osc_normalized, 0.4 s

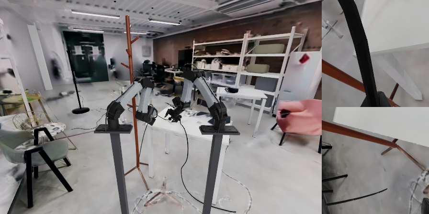R 395 -29 890, 49 51 -71, -4 -80 -60, 74. L 382 137 882, 88 -2 -47, -25 -86 -44, 4. Camera -741 4 1407, 94 3 -34, 3 -100 0

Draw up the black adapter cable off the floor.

[-0.157, -0.111, -0.194, -0.240, -0.107, -0.155, -0.65, 0.040, 0.095, 0.339, 0.238, 0.071, -0.182, 1.00]
